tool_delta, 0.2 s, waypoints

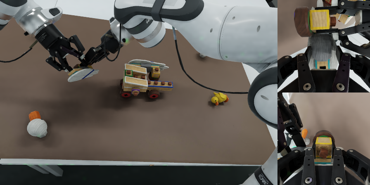R -113 562 457, -68 65 -34, 32 67 67, 32. L -124 529 410, 71 56 -43, 69 -67 28, 56. Camera 714, 14 84 53, 99 -16 0

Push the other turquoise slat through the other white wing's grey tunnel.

R502506496499501501468 L497500502500499500501
